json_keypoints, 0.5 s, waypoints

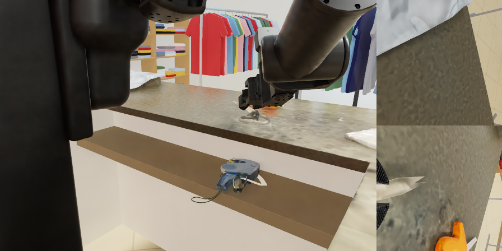R 311 -227 371, 66 60 -45, 67 -74 1, 20. L 267 446 476, 76 -29 -59, -37 -93 -2, 105. Camera -406 -595 554, 74 60 -30, 63 -78 0
{"right": {"points": [231.4, -298.6, 425.1, 297.7, -212.3, 370.8, 324.4, -241.6, 371.3]}, "left": {"points": [175.8, 480.2, 546.6, 243.5, 387.7, 474.6, 289.5, 504.1, 477.2]}}

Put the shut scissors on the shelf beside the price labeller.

{"right": {"points": [86.9, -317.4, 418.3, 170.7, -249.8, 364.3, 181.7, -266.5, 364.4]}}
